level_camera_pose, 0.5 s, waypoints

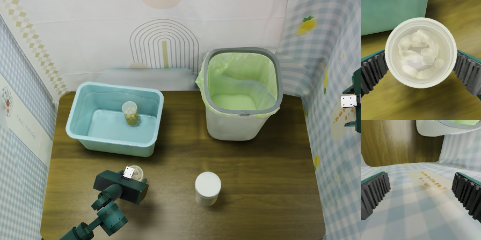R 446 844 443, 2 96 28, 2 -28 96, 80. L -166 1225 367, 16 86 48, 94 1 -34, 80. Camera 1333, 0 90 44, 100 0 0
R612711361502596528502472596080 L459806342516586548594501466080

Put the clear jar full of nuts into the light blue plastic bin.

L459809343516586548594501467080
